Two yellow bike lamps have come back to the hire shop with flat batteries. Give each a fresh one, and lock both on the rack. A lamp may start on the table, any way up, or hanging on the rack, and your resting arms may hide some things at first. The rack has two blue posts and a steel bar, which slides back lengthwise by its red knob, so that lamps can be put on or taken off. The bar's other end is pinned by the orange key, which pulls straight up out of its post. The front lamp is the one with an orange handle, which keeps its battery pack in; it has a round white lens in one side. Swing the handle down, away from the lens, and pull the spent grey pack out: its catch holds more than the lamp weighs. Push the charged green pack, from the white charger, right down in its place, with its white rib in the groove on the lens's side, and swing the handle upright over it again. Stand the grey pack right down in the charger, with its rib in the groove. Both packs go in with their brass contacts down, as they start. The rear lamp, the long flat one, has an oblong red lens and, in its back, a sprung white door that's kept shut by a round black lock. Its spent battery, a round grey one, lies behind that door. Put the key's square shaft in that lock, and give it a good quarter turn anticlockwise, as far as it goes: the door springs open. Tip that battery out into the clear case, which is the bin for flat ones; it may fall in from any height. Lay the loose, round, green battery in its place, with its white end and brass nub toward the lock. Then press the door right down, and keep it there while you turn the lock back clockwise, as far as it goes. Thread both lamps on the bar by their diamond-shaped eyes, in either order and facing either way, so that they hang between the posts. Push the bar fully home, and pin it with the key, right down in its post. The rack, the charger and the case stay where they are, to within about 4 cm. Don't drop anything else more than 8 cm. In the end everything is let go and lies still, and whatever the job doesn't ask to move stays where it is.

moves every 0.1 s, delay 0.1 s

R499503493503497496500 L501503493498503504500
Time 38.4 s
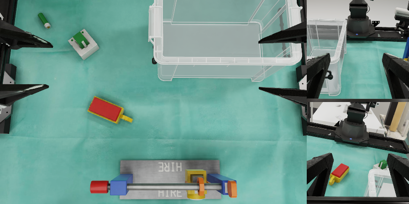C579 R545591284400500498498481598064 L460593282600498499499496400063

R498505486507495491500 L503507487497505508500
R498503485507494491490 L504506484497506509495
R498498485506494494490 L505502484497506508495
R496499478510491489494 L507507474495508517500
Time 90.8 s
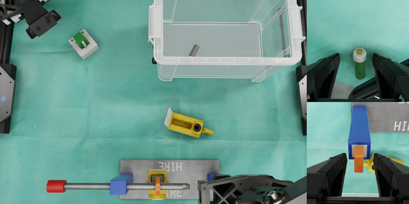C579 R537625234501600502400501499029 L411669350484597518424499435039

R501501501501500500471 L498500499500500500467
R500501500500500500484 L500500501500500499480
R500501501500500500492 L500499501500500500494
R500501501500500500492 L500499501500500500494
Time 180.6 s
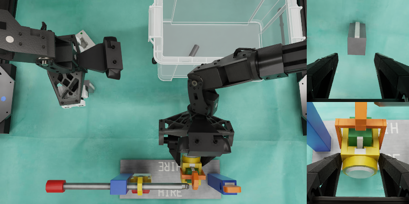C579 R521647244501566425400501501042 L455651291502600498514498401043

R499498491496499500490
R499496494
R499496494
R499496495
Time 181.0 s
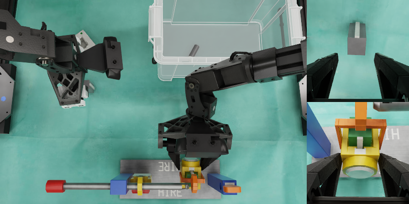C579 R521647242501564423400502500042 L455651291502600498514498401043

R499496495
R500497495
R500498496
hold
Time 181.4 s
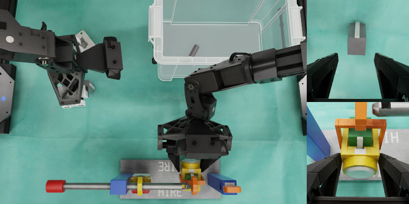C579 R521646241501563422400502500042 L455651291502600498514498401043

hold
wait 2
R500501501 L499509500500501500500
R500502502501499500490 L500517500500503500500
R497501501 L500522500500505500500
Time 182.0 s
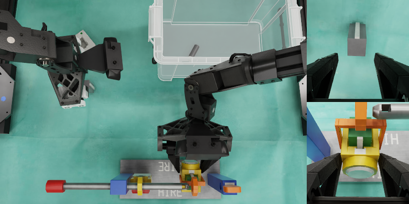C579 R521646241501563422400501499042 L455653291502600498513498401043

R494501501 L499522500500504501500
R495500501 L499514501
R498501501 L500506500
L500502500
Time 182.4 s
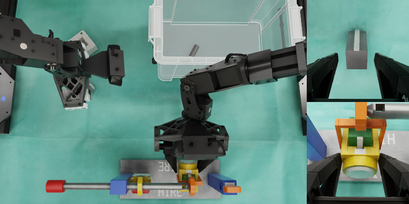C579 R519646241502563423400500498042 L455659291501600498510498400043

hold
hold
hold
R497501501 L499501500500501500468
R492500501 L500500500500501500468
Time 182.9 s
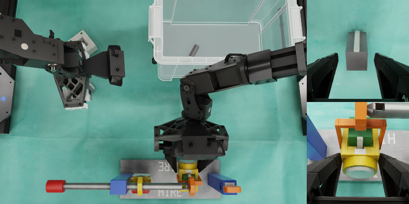C579 R519646241502563423400501498042 L455659291501600498509498400038

R489500500 L499500499500500500480
R488500500 L500500500500500500490
R489500500 L500500500500500500490
R489500500 L500500500500500500490
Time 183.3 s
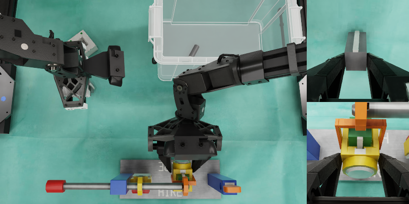C579 R515646241502564423400501498042 L455659291501600498509498400023

R493500501
R496499501
R498499501
hold
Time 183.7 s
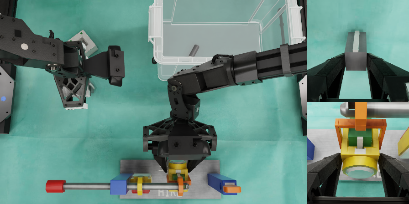C579 R513647241502564423400501498042 L455659291501600498509498400023

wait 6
R497500500 L500491500
R495501500 L500481500
R496502500 L501465502500501499490
R498501500 L505453504500503498490
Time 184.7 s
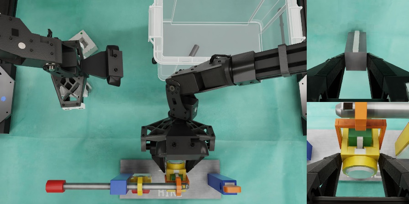C579 R512647241502564423400501498042 L453657291499600498508498400023

L503460521500517497490
L501471538500530497490
R494501500 L498483550500537498490
R487501500 L497487553499539498490
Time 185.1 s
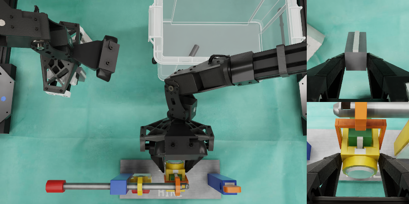C579 R512647241502564423400501498042 L452647298499600498480497402023

R482501500 L498489551499539497490
R481499500 L497491549499537498490
R488499500 L500498540500530497490
R495499500 L501505533500523498490
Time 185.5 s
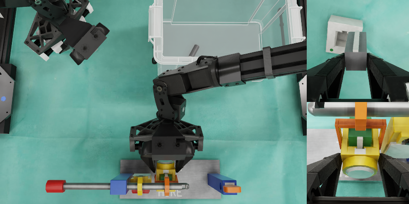C579 R506647241502564423400501498042 L450644315498600497435497424023

L503511519500512498490
L504514510500504498490
R499500500500500500514 L504509504
R499499500500500501509 L502504502
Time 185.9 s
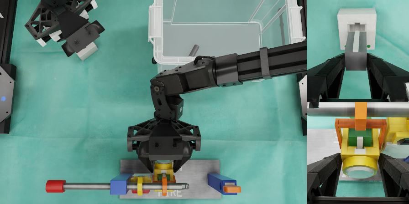C579 R505647241502564423400501498044 L450649322499600498424498435023

R500500500500500500505
hold
hold
hold
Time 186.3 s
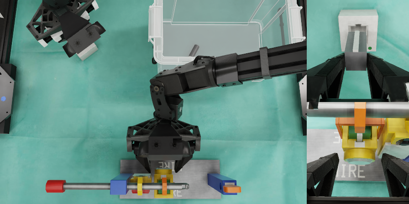C579 R505647241502563423400501498050 L450649322500600498424498435023

R500495507
R500490514
R500475521500503503500
R501462524499505506500
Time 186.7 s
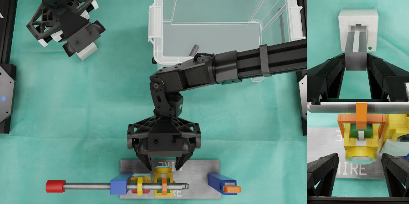C579 R505646243503563423400502498050 L450649322500600497424498435023

R505448515497516513495
R510442504495526517495
R514446496496535520494
R517452492496539519500
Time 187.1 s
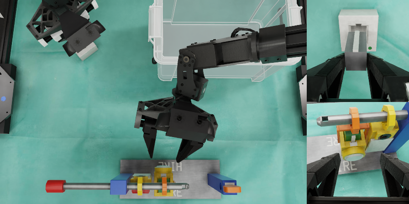C579 R507626248469557424405484527045 L450649322500600497424498435023

R521462488498541516495
R524469488498542513500
R524480490500536506494
R523489494500530499500
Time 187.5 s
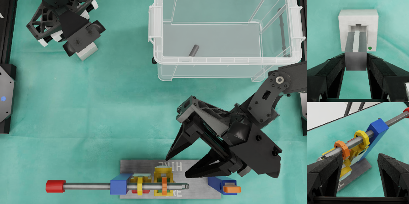C579 R514613244431546444429470564039 L450649322500600497424498435023

R519495496500526496500
R513496498501521498500
R511500498503513496500
R516501496502518487500
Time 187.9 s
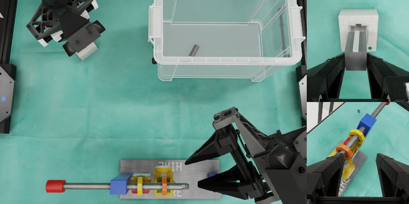C579 R520608242417546468452471583036 L450649322500600497424498435023

R523501493499527477500
R528500487497531467494
R531501483497529462494
R526505487497524459494
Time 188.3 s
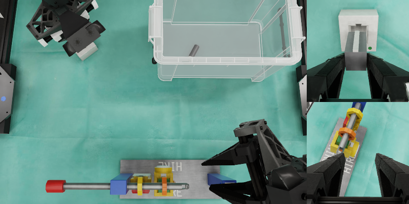C579 R529608239430571492475486596031 L450649322500600497424498435023

R522507490498521459500
R520509491498517459500
R518510493498514459500
R514511494498509463500
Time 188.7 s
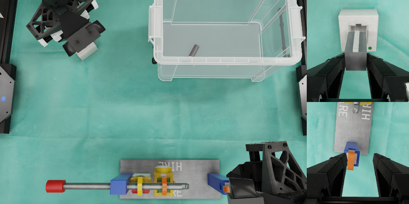C579 R535610235466594500491497600029 L450649322500600497424498435023

R510512497498507468500
R506514498499503479500
R502516500500501488500
R500511501501500495500
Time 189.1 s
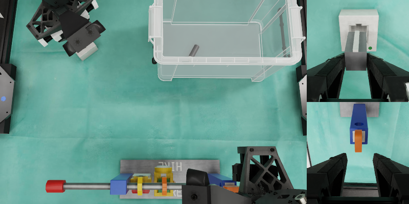C579 R539614233502600498500502600029 L450649322500600497424498435023

R499506501
R498503503
R498502503
R498501503
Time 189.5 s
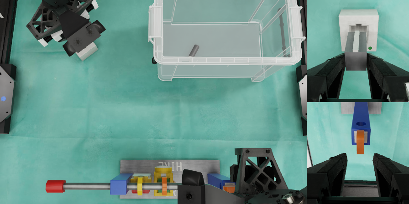C579 R539615233503600498500502600029 L450649322500600497424498435023

R498501503
R498501501
hold
hold
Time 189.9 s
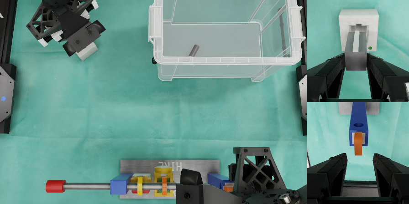C579 R539616234503600499499501600029 L450649322500600497424498435023

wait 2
R501504500 L498501498502500500490
R502510498499500501500 L497502497504500500490
R504519497 L497506496503500500490
R505525499 L497509495
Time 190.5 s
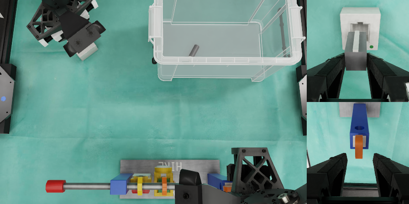C579 R538618233502600499499501600029 L450650322500600500424500434023

R505523499 L497507496
R504520499 L497505497
R504514499 L497504496
R505509499 L497504496
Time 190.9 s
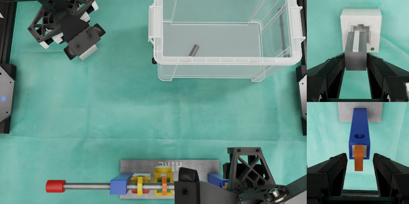C579 R538623233501600498499502600029 L450650322501600501424502435023

R505505499 L497503496
R505504500 L499502498
R505504499 L499503499
R505505499 L499505500
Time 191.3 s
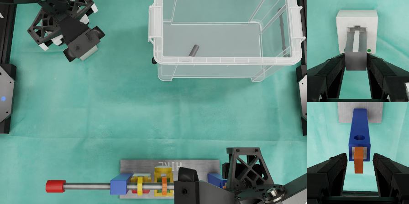C579 R538624234502600499499501600029 L449651322500600501424501435023

R503503499500500500472 L499506500
R503502499500500500472 L499507500
R502500499500500500485 L499509500
R502500500500500500492 L500511500
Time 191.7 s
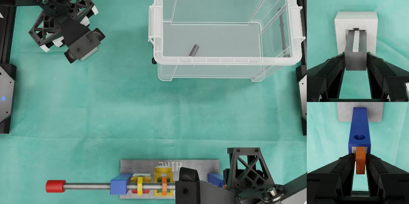C579 R539625233502600499499501600009 L449654322500600501424501435023

R501500499500500500492 L498513499
R501500499500500500492 L498513499
L498509499
L499504499
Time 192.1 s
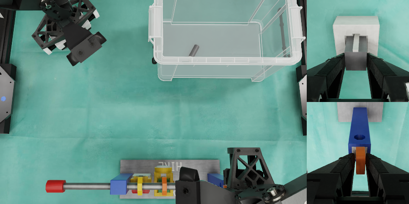C579 R539625233502600499499501600009 L449657322500600501424501435023

L499502499
L499502499
L500502499
hold
L499502499
L500502500
L499502499
L500502500
L499502500
L499502499
L499503499
L499502499
R500489500499500501492 L499502499500500500517
R499478499498500502492 L499502499500500500517
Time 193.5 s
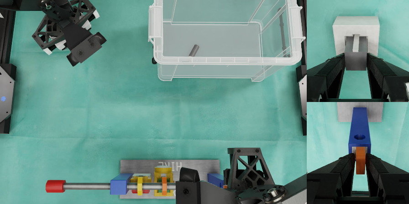C579 R539625233502600499499501600009 L449657321500600501424501435025

R498470499498500503492 L500486499500500500513
R497463499498500503492 L500470499
R497466499 L503460487500494499500
R497472499 L505459474500488499500
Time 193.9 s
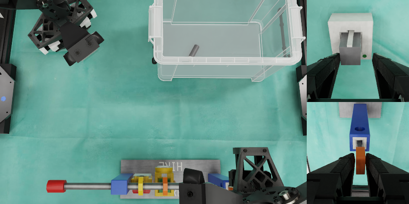C579 R540618233502600498499502600009 L447654320498600500425499434039

R495480499 L506466452500485498500
R493486501 L506473438501485498500
R493489502499501503492 L504479429501485498500
R493491502499501503492 L501482427500486498500
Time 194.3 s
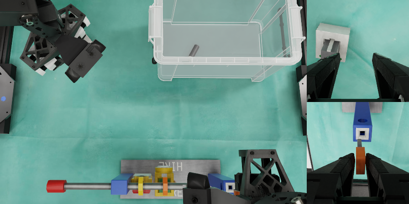C579 R541614233503600498498502600009 L449643299499600500442500418039

R492491502499501503492 L500483430500487498500
R494493502 L500482432500487498500
R496495503 L501482433500487499500
R498498503 L504479433500486498500
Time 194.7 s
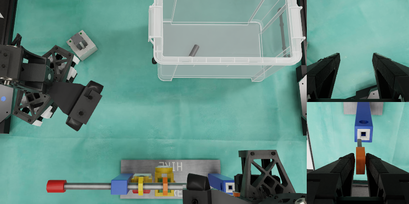C579 R540613232501600497498503600009 L448639278499600500457500410039

R498499503 L505478433500485498500
L505476433499484498500
L506475434499483498500
L505475434499481498500
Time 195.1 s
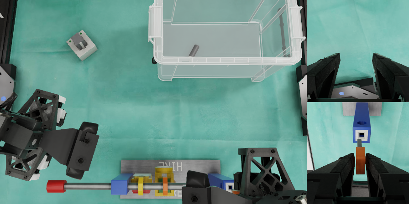C579 R539612233500600497499503600009 L449632254500600500477500403039

L505478442500483498500
L504480449500485498500
L505491467499490498500
L505499481499495498500
